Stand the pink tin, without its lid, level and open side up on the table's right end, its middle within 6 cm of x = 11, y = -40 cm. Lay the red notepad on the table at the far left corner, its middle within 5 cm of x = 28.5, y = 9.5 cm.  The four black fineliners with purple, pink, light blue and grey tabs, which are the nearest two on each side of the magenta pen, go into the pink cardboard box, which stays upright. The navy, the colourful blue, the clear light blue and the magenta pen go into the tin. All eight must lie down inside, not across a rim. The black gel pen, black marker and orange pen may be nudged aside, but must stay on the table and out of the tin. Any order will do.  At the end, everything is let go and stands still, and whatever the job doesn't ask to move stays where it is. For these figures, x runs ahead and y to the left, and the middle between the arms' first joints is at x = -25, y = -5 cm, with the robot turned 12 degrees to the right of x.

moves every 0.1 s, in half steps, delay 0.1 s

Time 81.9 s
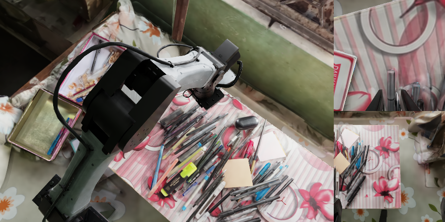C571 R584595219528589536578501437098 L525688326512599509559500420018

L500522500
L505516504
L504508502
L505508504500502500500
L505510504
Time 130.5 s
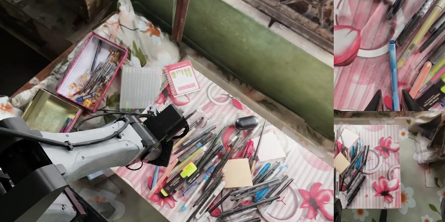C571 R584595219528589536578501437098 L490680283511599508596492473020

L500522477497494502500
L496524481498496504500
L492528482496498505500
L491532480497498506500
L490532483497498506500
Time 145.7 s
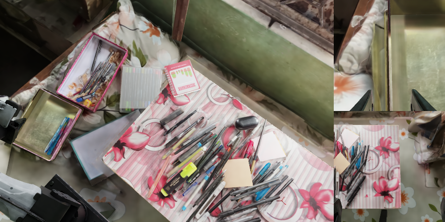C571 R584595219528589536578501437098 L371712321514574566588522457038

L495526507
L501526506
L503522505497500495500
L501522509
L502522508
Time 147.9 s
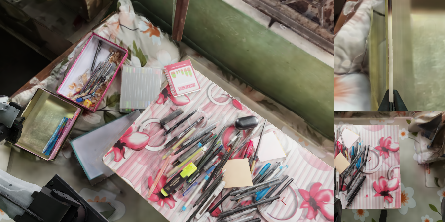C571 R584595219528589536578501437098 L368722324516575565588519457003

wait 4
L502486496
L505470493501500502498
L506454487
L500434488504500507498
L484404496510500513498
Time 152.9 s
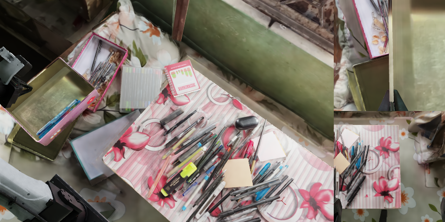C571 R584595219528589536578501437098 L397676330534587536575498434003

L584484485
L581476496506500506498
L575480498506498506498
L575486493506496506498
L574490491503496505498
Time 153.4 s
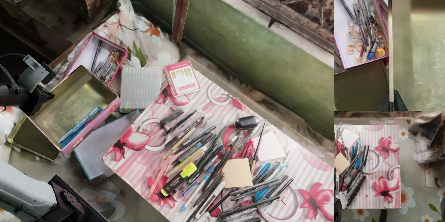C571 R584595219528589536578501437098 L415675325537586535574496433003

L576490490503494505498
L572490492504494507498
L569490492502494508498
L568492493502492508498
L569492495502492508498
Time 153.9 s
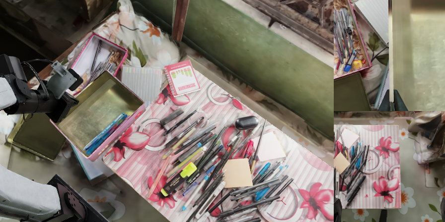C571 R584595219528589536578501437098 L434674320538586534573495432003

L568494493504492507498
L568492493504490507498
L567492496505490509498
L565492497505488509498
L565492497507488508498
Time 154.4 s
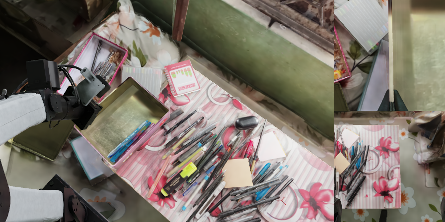C571 R584595219528589536578501437098 L451673314538587532572494431003

L565492497507486508498
L566492498509486507498
L566490498510486506498
L566490501510486506498
L566488501512484505498
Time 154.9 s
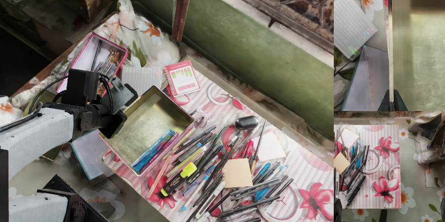C571 R584595219528589536578501437098 L468673308537588530571494430003

L568486502514484504498
L568486502514484504498
L569484503515484503498
L570484505516482500498
L575482505516482500498
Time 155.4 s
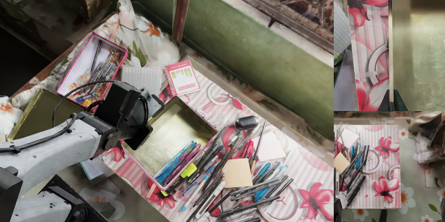C571 R584595219528589536578501437098 L483674300534589528571495429003

L577482508516482500498
L582480510517484497498
L586476512519482496498
L588476511520484495498
L590476507519484493498
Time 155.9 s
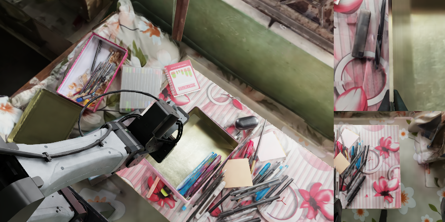C571 R584595219528589536578501437098 L498675293532590528571497430003

L591478505519484493499
L592478502517484493498
L593478501517484493498
L591478497517484493498
L590480496518484494498
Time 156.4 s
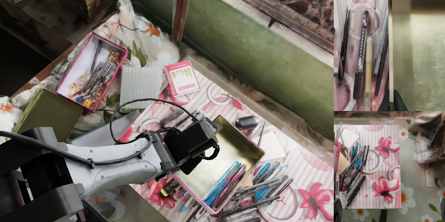C571 R584595219528589536578501437098 L514675286532590529571498430003

L590482491518486494498
L590482491518486494498
L588482492517486493498
L590482491515486494498
L592482490517488493498
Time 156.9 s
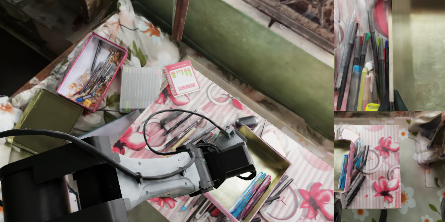C571 R584595219528589536578501437098 L530675279531590530572499431003

L591482489517488493498
L590484484517490493498
L590484484516488495498
L590484484516488495498
L590484484517490493498
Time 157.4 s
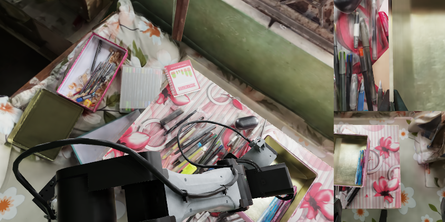C571 R584595219528589536578501437098 L546675271531590530572499431003

L588484483517490493498
L585486483518490494498
L589486482518490494498
L588486481518490494498
L587486482518490494498
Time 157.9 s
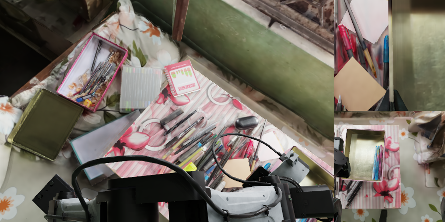C571 R584595219528589536578501437098 L563675263531590531573499431003

L579490484516490495498
L571492486516492495498
L562500491517492497498
L560506495519492496498
L554518501518492494498
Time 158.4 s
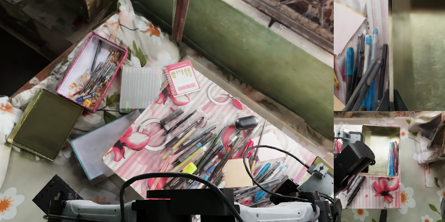C571 R584595219528589536578501437098 L577676256531590531573498432003

L545526506518492494498
L530518512518494494498
L528516516518494494498
L528510516518494492498
L535506516518494487498
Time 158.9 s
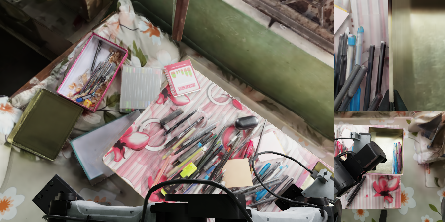C571 R584595219528589536578501437098 L581683255527591531574501432003

L531502517518494487498
L531498517518494487498
L530498515518494487498
L528502516518494487498
L525506515516496488498
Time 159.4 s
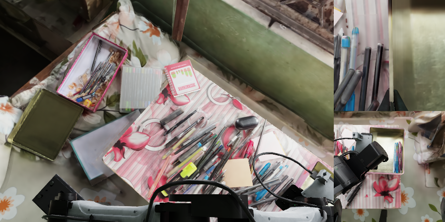C571 R584595219528589536578501437098 L582686255528591531574501433003

L522508515517496490498
L521512516517496490499
L518510515517496493498
L515510514517496493498
L514508512515496494498
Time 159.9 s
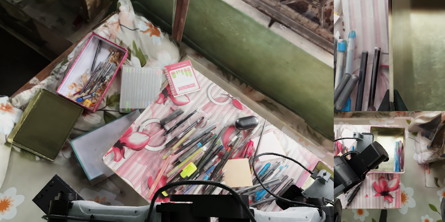C571 R584595219528589536578501437098 L584687255529590532574500433003

L513508514515496494498
L513508514515496494498
L513508514515496494498
L511506510513496495498
L505502509512498497498
L502498508509498499498
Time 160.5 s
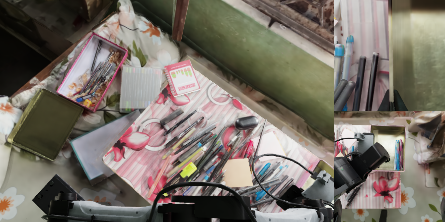C571 R584595219528589536578501437098 L585688256532588536575500434003

L500496507
L500496507
L499496505
L498496504
L499496503
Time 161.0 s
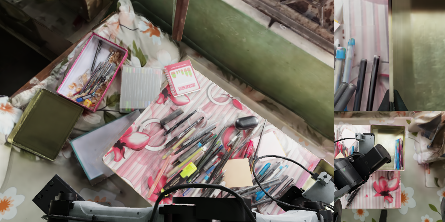C571 R584595219528589536578501437098 L585688256532587539575502434003

L498496501
hold
hold
hold
L500498500500500500535
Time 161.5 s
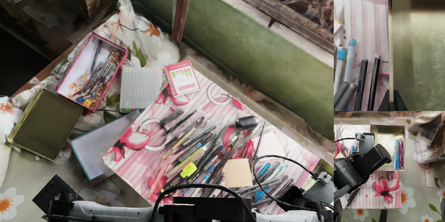C571 R584595219528589536578501437098 L585688256531587539575502434003

L500498500500500500535
L500498500500500500523
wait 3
L500480500499500498500
L500462500499500494500
L502444499498500492500
L503424498498502489500
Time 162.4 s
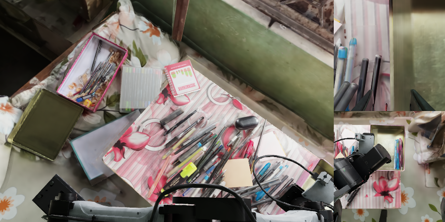C571 R584595219528589536578501437098 L585688257531587539575503434036

L501402497498502485500
L493392495498502485500
L475402494499500487500
L464416493498500489500
L449432493499500494500
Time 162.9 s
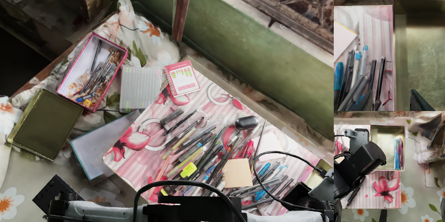C571 R584595219528589536578501437098 L583673257536585539575499434036

L447438489499500494500
L458446488498500492500
L467450487499500491500
L485462490499500491500
L493474492499500494500
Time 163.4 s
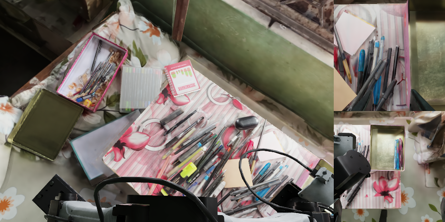C571 R584595219528589536578501437098 L573665256536585539575498434036

L499482494499500494500
L499486494
L499486494
L499486494
L500486496
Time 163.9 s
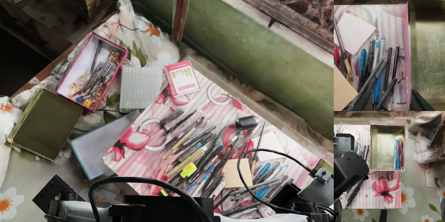C571 R584595219528589536578501437098 L572664256536585539576498435036

L502484496
L503490498
hold
L499504498
L497506499
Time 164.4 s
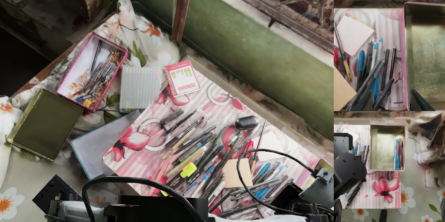C571 R584595219528589536578501437098 L573662255539584539575495435036

L497506499
L497504499
hold
hold
hold
hold
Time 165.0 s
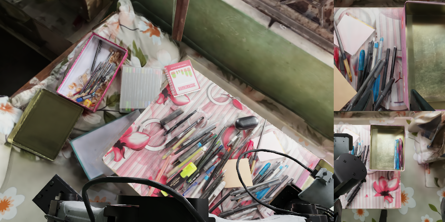C571 R584595219528589536578501437098 L572662255538584539575496435036

hold
hold
hold
hold
hold
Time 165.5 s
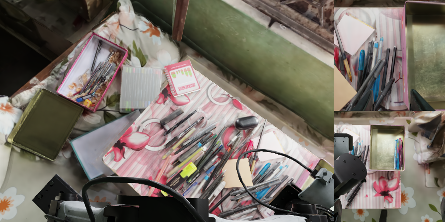C571 R584595219528589536578501437098 L573662255538584539575496434036

hold
hold
hold
hold
hold
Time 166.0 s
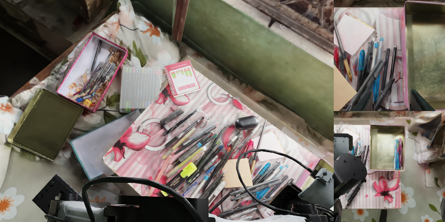C571 R584595219528589536578501437098 L573662255538584539575496434036

done
